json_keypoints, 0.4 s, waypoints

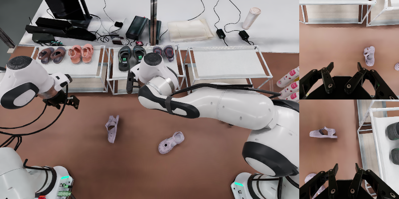R 447 63 198, 8 18 -98, 100 -1 8, 65. L 335 438 253, 0 0 -100, 4 -100 0, 83. Camera 6 6 1012, 46 2 -89, 3 -100 0
{"right": {"points": [436.8, 40.9, 315.7, 404.8, 63.0, 194.6, 489.1, 62.3, 201.7]}, "left": {"points": [334.8, 438.4, 372.6, 336.4, 386.3, 252.8, 332.6, 489.5, 252.4]}}

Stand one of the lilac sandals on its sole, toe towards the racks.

{"right": {"points": [369.8, 113.5, 276.6, 335.9, 107.0, 152.1, 409.9, 166.1, 165.6]}, "left": {"points": [334.9, 438.2, 372.6, 336.5, 385.8, 252.9, 332.7, 489.7, 252.5]}}
